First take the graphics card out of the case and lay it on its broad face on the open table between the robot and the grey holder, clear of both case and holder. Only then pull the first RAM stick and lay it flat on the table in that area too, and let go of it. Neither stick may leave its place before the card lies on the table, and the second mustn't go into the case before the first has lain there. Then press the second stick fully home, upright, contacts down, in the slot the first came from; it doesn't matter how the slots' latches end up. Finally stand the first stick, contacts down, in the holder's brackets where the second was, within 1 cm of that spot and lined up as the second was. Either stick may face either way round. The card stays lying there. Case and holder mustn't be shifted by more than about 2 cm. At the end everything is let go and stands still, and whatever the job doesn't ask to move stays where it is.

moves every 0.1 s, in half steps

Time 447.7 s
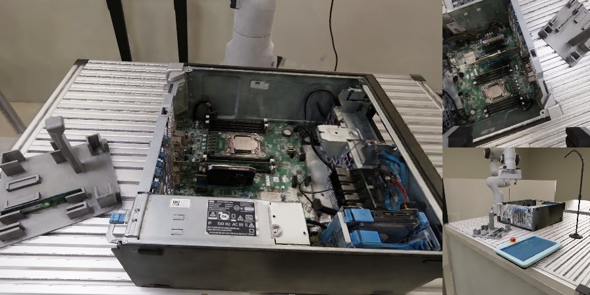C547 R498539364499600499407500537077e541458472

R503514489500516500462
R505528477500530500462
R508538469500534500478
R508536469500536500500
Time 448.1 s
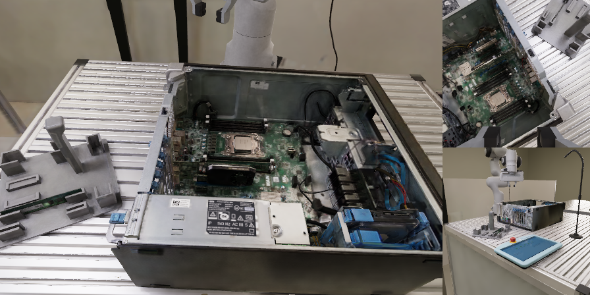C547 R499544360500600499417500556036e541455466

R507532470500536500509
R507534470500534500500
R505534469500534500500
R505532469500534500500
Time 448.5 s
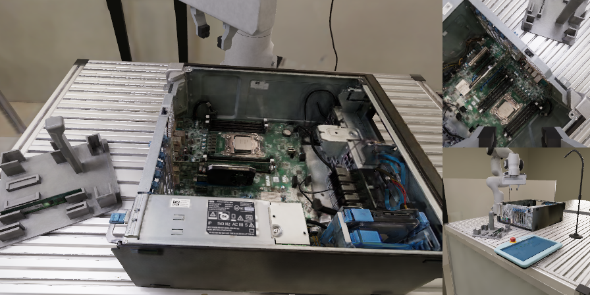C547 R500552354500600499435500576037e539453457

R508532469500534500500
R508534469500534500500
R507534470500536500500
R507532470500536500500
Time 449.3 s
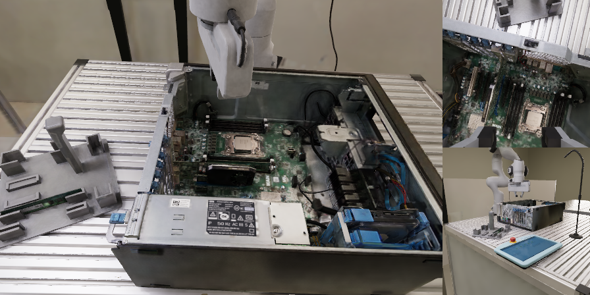C547 R503565343500600500483500598037e534451438

R507532473500534500500
R504532476500534500500
R505546472500522500500
R506556465500510500500
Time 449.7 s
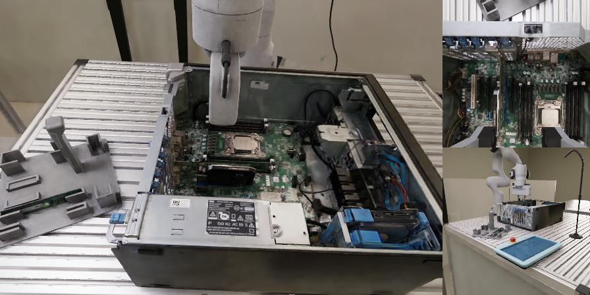C547 R505574338501600500502500600037e529452429

R508560463
R505560466
R506560467
R506562467
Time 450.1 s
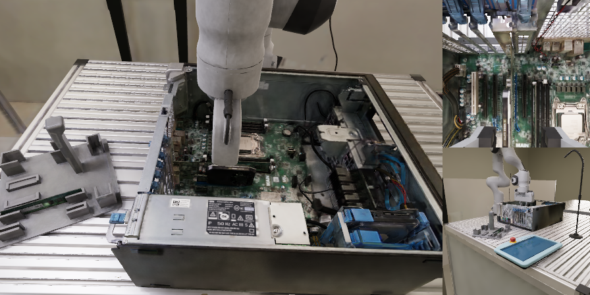C547 R506586332501600500503500600037e520455416

R504538479
R498530490
R499532496
R503542494
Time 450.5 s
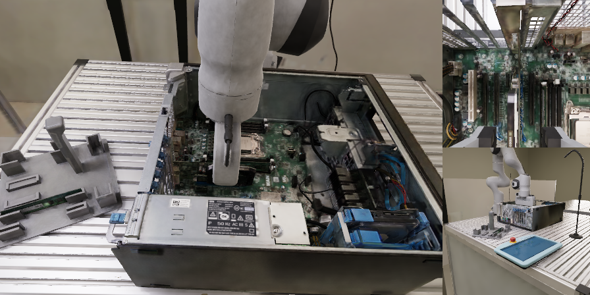C547 R507594330501600500503500600037e516459409

R501536493
R498520493
R500516497
R500518497
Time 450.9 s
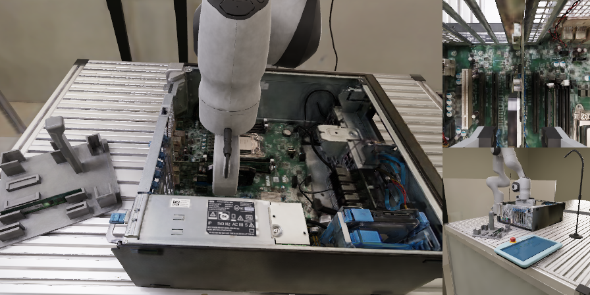C547 R507599329501600500503500600037e513461404

R500518497
R500516497
R500514497
R500514497
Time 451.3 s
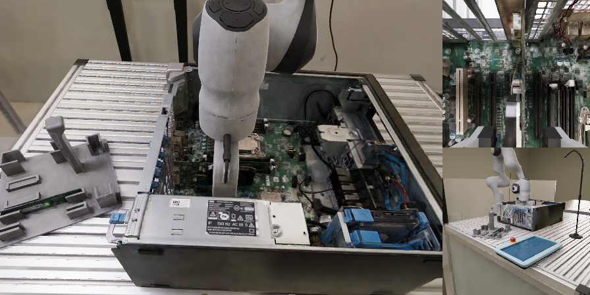C547 R507602329501600500503500600037e512463402

R500510497
R500506497
hold
hold
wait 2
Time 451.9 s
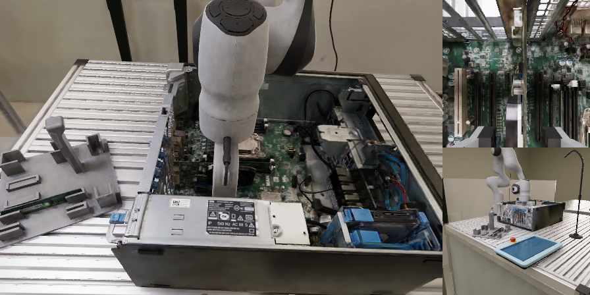C547 R507603329501600500503500600037e512463401

R500500497500502500463
R503498494500502500463
R501496496500500500478
R501498499500500500485
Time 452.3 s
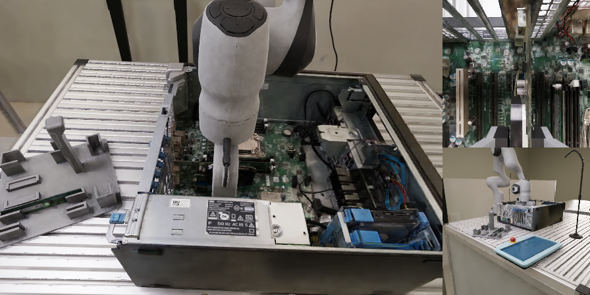C547 R507602329500600500504500600016e512463401

R501494499500500500485
R501490499500500500485
R501488499
R501484499
R501480499
R501478499
R501474499
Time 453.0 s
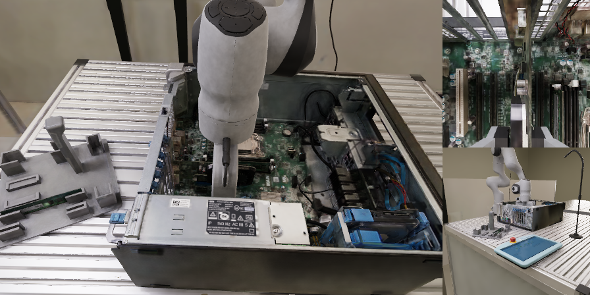C547 R507602329501600500504500600016e512463401

R503472497
R503470497
R503466497
R503466497
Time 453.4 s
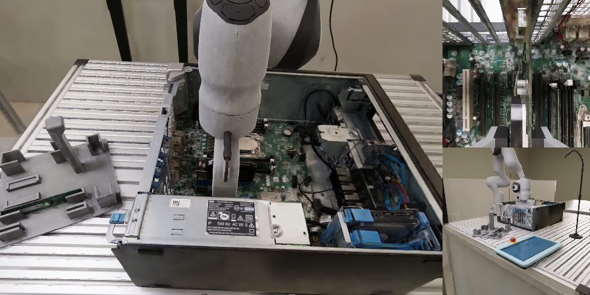C547 R507598328500600500504500600015e514461404

R503482500
R500502506
hold
hold
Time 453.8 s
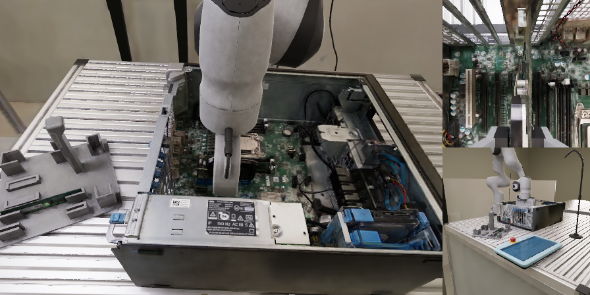C547 R507597328500600500504500600016e515461405

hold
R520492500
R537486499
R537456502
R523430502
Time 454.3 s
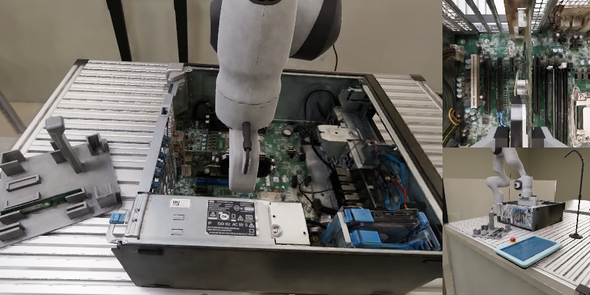C547 R513592328500600500504500600016e518458409

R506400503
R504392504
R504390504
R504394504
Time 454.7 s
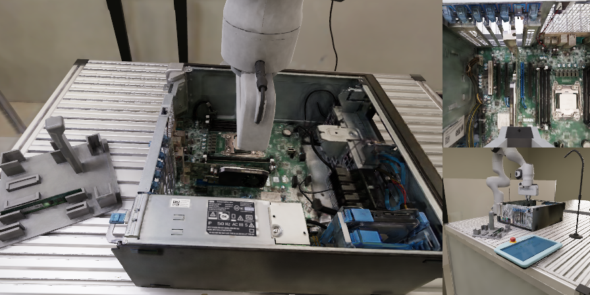C547 R514569328500600499504501600000e528452425

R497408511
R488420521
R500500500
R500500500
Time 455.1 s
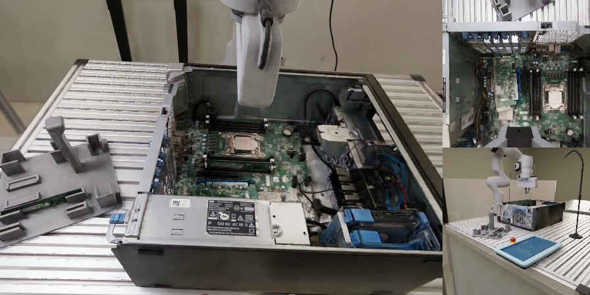C547 R513559330501600500504500600000e533451434

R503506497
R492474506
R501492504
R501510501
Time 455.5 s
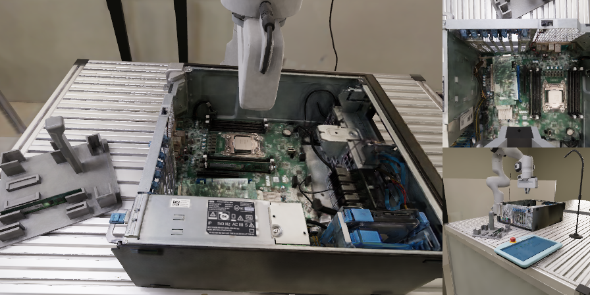C547 R513558330501600500504500600000e532451433

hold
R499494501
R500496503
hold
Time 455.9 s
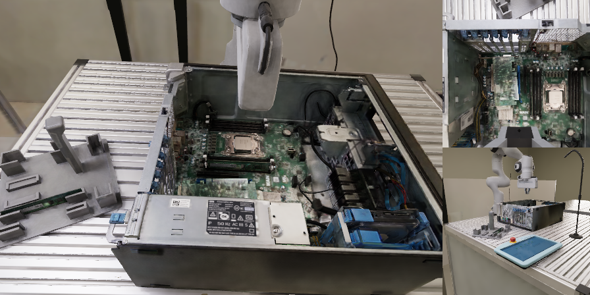C547 R513558330500600500504500600000e532451433

hold
hold
R500510497497484503500
R499520496496470504500
R497528494496466504500
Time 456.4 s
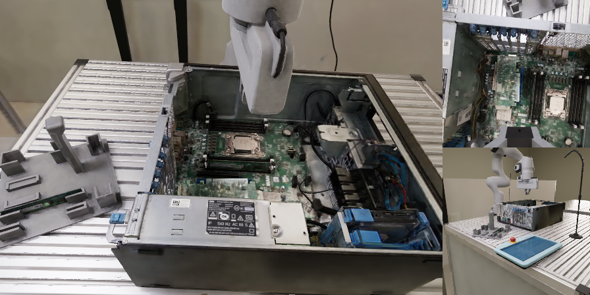C547 R513560330499600498489502599000e532451433

R496528493496466504500
R494524492496466504500
R498524493496466504500
R497524494496466504500
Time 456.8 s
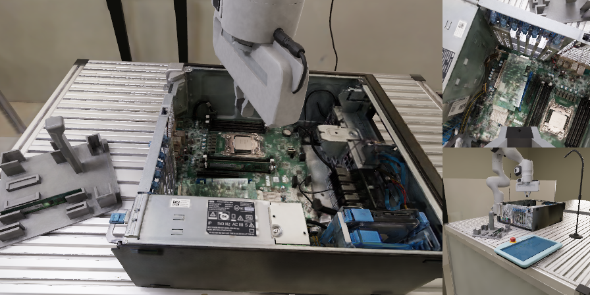C547 R512565328496600495463503593000e530451430

R496524493496466504500
R496526493497466503500
R497526492497466503500
R497526492494466503500
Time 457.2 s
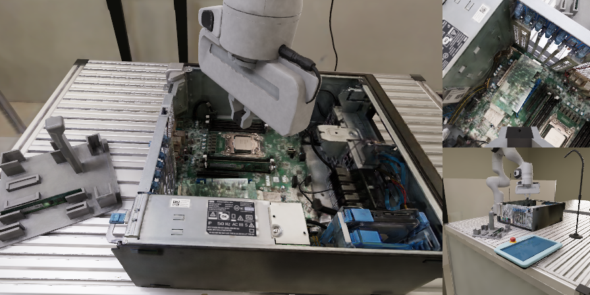C547 R511570327495600492440504580000e528452426

R497524494494466503500
R497526494496466504500
R498524493496466504500
R497526492496466504500
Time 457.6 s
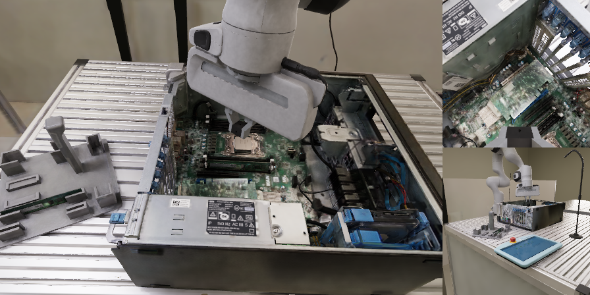C547 R511575326495599488422504562000e526453423

R497526494496466504500
R497526492496466504500
R498524493496466501500
R497524494497466503500
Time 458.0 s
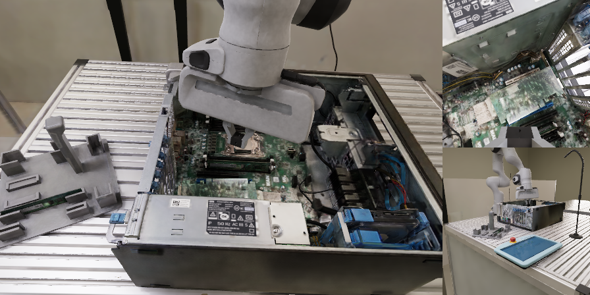C547 R511580325496599484408503539000e524454418

R496524493496466504500
R498524493496468504500
R497522494496474501500
R496516496496480501500
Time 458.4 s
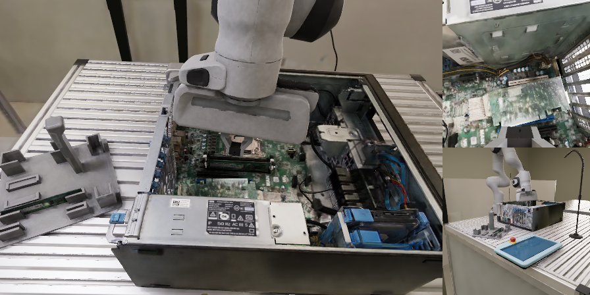C547 R510584324497598481402501518000e521456414

R499514496496480501500
R501514496499480501500
R500516494499480501500
R497510494499486501500
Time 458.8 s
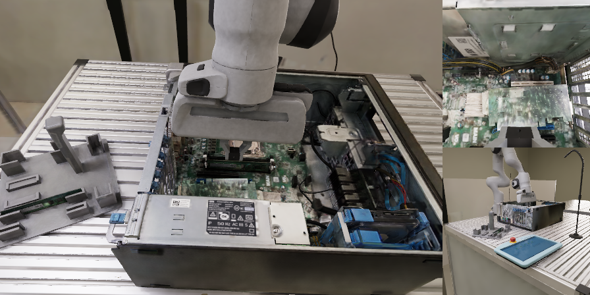C547 R510587324499598480400500504000e519456412

R500506497497494500500
hold
hold
hold
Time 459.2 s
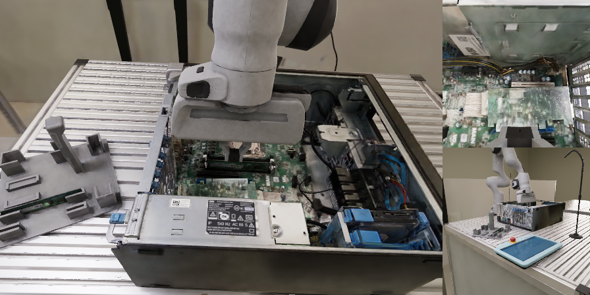C547 R510587323499598479400500502000e519457412

hold
hold
R498524479493500502500
R495546462486500506500
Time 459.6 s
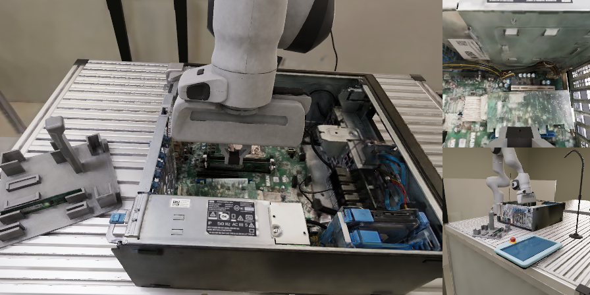C547 R510589321498597475400499502000e519458409

R493564452482500507500
R494558455482500510500
R497526469490500507500
R500524477493500504500
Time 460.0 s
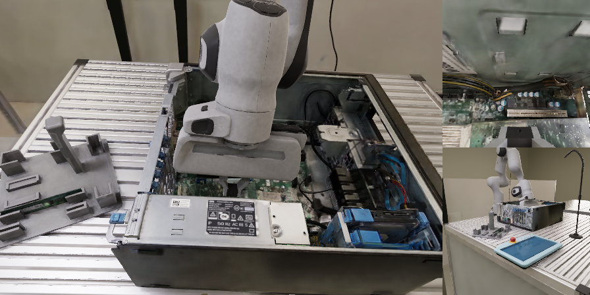C547 R509599313494594466400494502000e521467393

R491524480493500504500
R491534478493500504500
R504532482
R497518486
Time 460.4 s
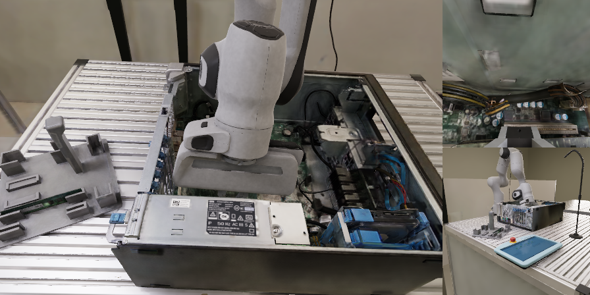C547 R509605310492593463400493503000e524472387

R491514492
R497516492
R498512493
R500510494
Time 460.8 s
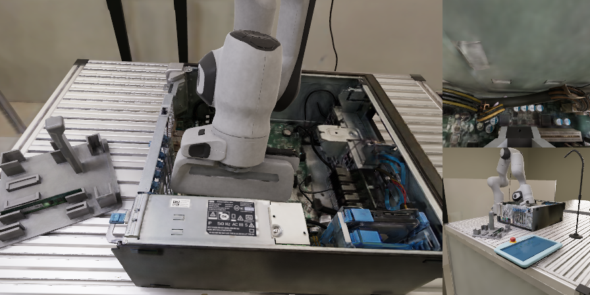C547 R508608309492593463400493503000e523474384

R500510494
R500514492
R500510492
R501504496
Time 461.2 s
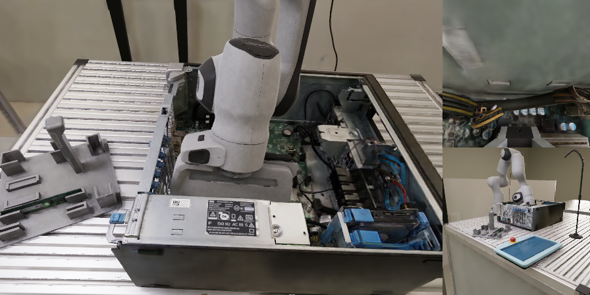C547 R508610308492593463400493503000e523476383

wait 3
R500500506
R500500511
R499498513
R499498513
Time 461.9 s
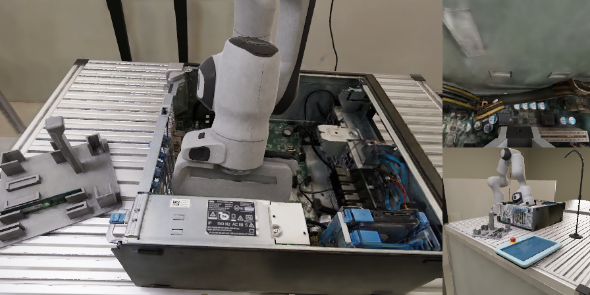C547 R508610310492592463400493503000e524476383

R500498514
R500500511
R499498513
R499498513
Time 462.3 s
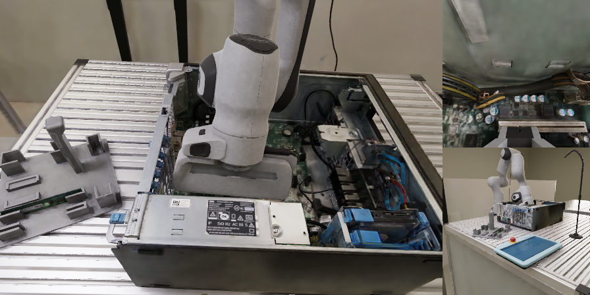C547 R508610312492592463400493503000e524475383

R499498513
R500500508
hold
hold
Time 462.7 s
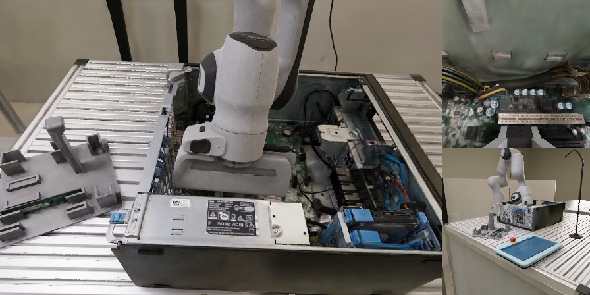C547 R508610313492593463400493503000e524475384

hold
hold
hold
R502480507500500500540
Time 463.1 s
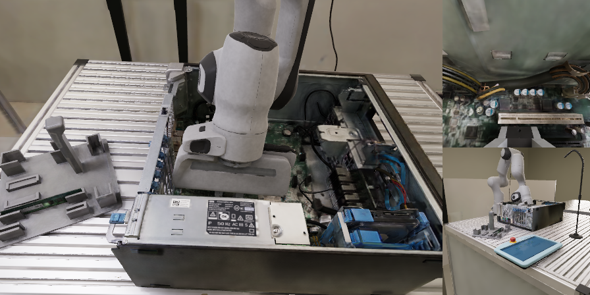C547 R508609313492592463400493503004e524474385

R503460514500500500540
R508458524507514493540
R508474530514528488540
R508486527515530487531
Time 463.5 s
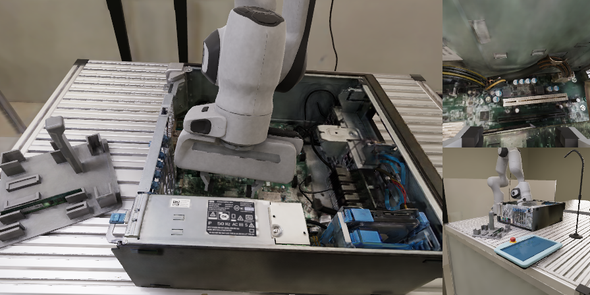C547 R509603318493595469401497516068e523467393

R506484525512530487518
R509484525514530486500
R508484524514530488500
R506488517510532490500
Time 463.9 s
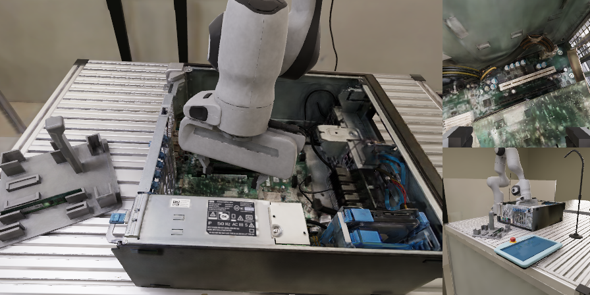C547 R510600323495598479408504539077e520463399

R507490513506534491500
R506492511504534490500
R503490511506534491500
R502490510504534493500
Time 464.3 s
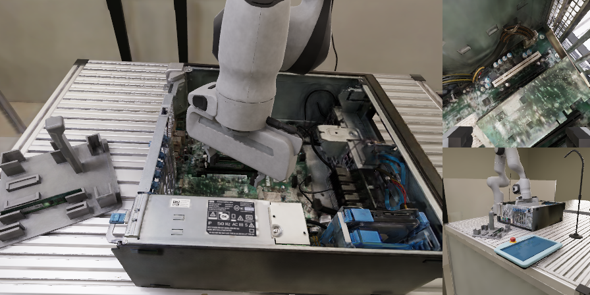C547 R511598326497599483421508561077e521461402

R502492507504534493500
R503494506503534491500
R500496506506534491500
R501496504504534493500
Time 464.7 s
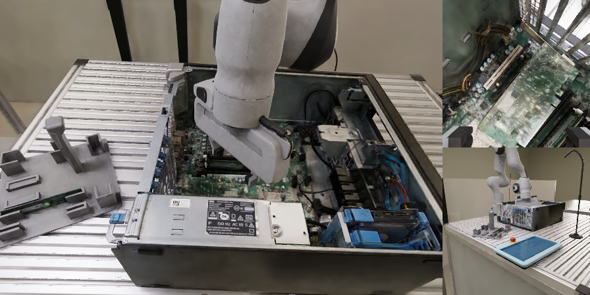C547 R511597327499599487441510580077e522460404

R501498501503534494500
R500500500501534496500
R497504500501534496500
R496506499501536496500
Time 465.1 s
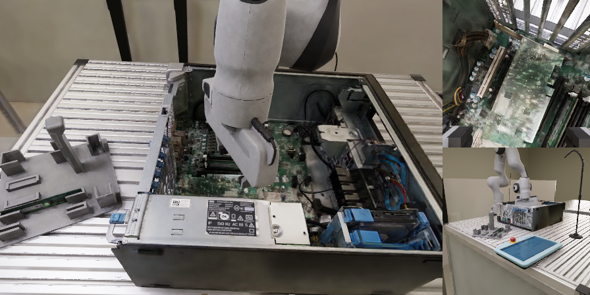C547 R511598328499599488464511593077e523460404

R496508496501536496500
R496510496501534496500
R496510496501534496500
R496510496501536496500
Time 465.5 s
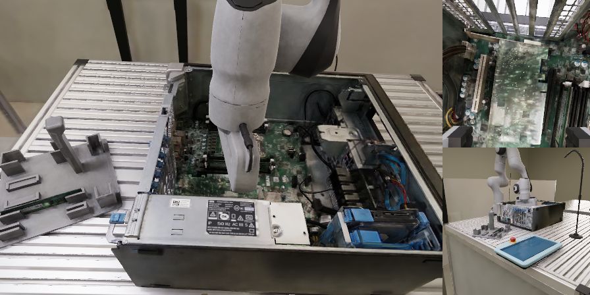C547 R510599328499599489490511599077e524461402

R496510493501536496500
R497506494500518497500
R499502496
hold
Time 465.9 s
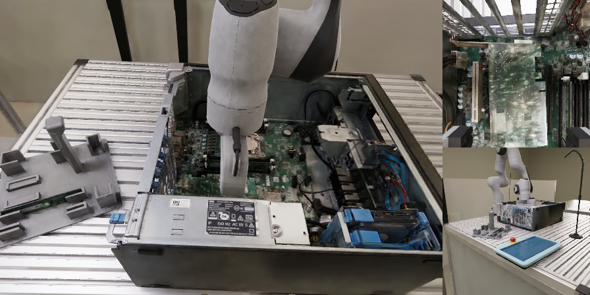C547 R509600327499599489502511599077e525462400

hold
hold
R500510497506500500500
R500518497508498500500
R500520494507498501500
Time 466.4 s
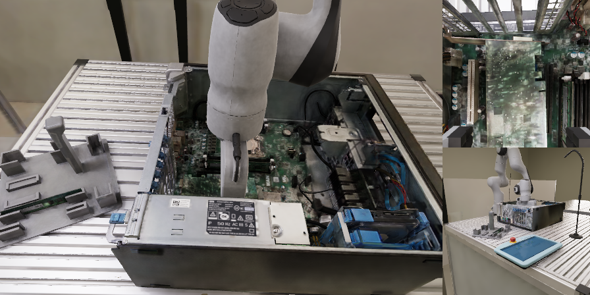C547 R509602327500600492501508600077e525463399

R500510494
R501508499503500500500
R499512499506498500500
R499516496507498501500
